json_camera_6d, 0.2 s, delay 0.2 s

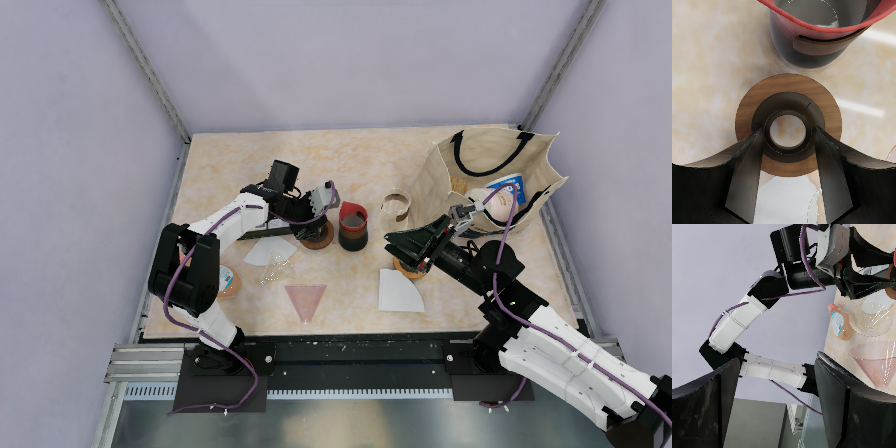R 115 34 738, -78 -55 31, 12 35 93, 67. L -56 9 999, 65 21 73, 27 84 -48, 43. Camera 942, -4 -51 -86
{"right": {"position": [0.115, 0.034, 0.738], "rotation": [0.616, -0.760, 0.208, 0.124, 0.355, 0.927], "gripper": 0.067}, "left": {"position": [-0.056, 0.009, 0.999], "rotation": [0.711, -0.507, -0.487, 0.270, 0.837, -0.477], "gripper": 0.043}}

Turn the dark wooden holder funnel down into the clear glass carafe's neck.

{"right": {"position": [0.110, 0.035, 0.739], "rotation": [0.608, -0.765, 0.211, 0.121, 0.352, 0.928], "gripper": 0.067}, "left": {"position": [-0.075, -0.027, 0.928], "rotation": [0.625, -0.536, -0.568, 0.371, 0.843, -0.388], "gripper": 0.000}}
